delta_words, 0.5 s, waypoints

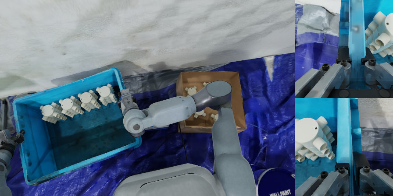R -125 964 297, -25 76 60, 94 6 33, 7. L -640 961 112, -16 74 65, 92 -12 37, 8. Camera 1364, 0 96 28, 100 0 0

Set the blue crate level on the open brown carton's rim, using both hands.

R right 60 up 35 away 12 tipaway 0 close 7 L right 58 up 33 away 14 cw 1 tipleft 1 close 8
